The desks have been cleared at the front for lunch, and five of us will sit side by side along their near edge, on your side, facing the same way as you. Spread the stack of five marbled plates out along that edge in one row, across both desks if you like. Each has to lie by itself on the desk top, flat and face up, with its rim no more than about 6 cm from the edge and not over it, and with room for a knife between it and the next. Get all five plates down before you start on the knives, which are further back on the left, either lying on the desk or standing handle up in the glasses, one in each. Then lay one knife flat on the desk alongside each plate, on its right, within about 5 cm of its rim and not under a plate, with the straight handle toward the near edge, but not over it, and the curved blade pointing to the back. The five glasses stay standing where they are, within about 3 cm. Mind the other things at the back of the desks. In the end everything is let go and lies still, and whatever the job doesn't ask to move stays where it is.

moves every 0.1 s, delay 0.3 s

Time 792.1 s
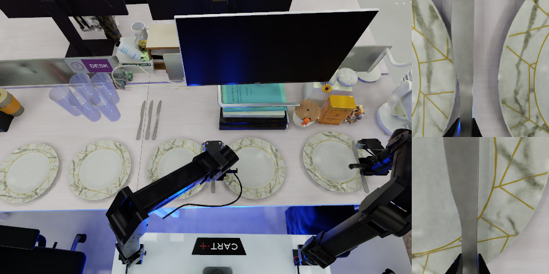C563 R637716320500600499600500499011 L497716322503597526600497500011

R529515499 L499522496500499503490
R526525499 L498522499
R517522500 L497518501
R508519501 L497514501
R503519502 L496513500
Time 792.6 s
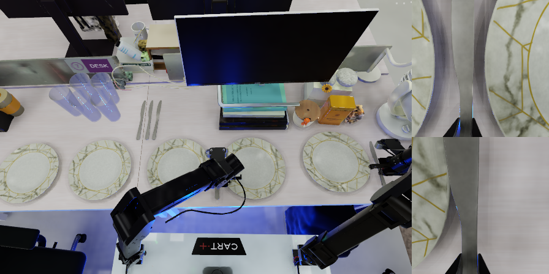C563 R653719320499600499600501500011 L500722318503597525600497501011

R501516502500499501514 L495511500500499503515
R499510501500499501514 L495508500500499503515
R499504501500499500511 L496506500500499503511
R499504500 L496506500
R499503501 L496506500
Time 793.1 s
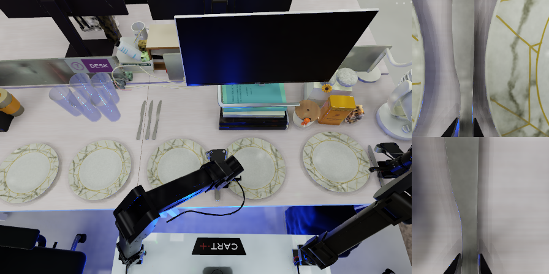C563 R657726320499600499600501500017 L500725318503597525600497501018

R499502501 L495505500
L496503500
R499496500 L497496499
R500490500 L498490499
R500480500 L499481500
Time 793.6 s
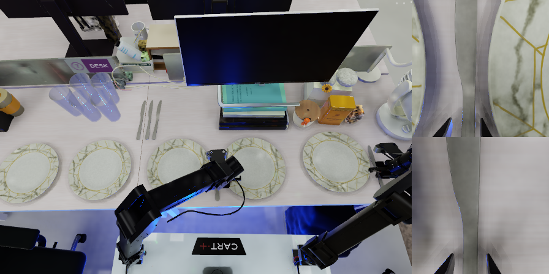C563 R657727320499600499600501501023 L500726319501597526600498502024

R500474500 L500474500
R499469499 L500468500
R498467498 L499466499
R497478498 L498478498
R497491497 L497491498
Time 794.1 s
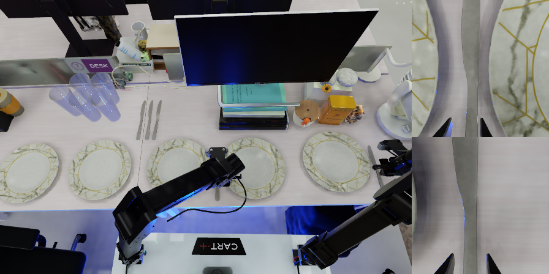C563 R657720321499600499600501501023 L499720319500597525600500502024

R498499498 L498498499
hold
hold
hold
hold
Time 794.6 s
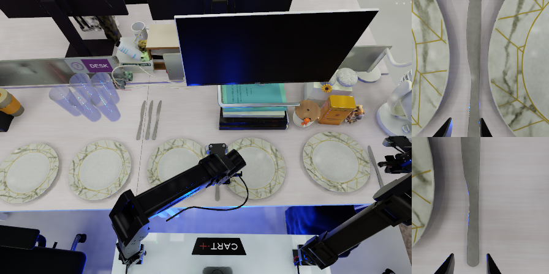C563 R657713321499600499600501501023 L499713318500597525600500502024

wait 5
R486500506 L495500507
R473500511 L491500513
R468499515 L489500516500501500500
R469500515 L490501516
R468501514 L490501516499502499500
R468501514 L490501517
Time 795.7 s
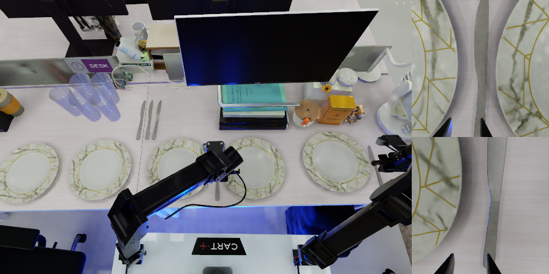C563 R650713323498600498600502503023 L496712321499597525600500503024

R467501514 L490501517
R466501513 L491502516
R467501513 L491503516498502499500
R467501511 L490504516498502499500
R466501510 L489504516
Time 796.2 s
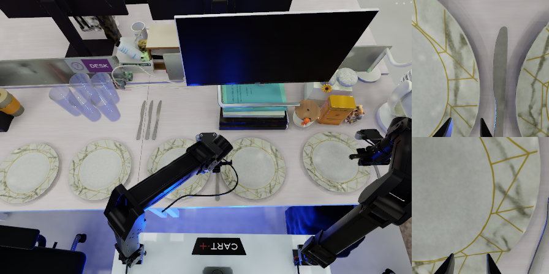C563 R633713329498600498600502503023 L490712329499597525600500502024

R466501510 L490504515
R466501509 L490503516
R465501508 L489503516
R465501507 L489504516498502499500
R465502506 L489504516
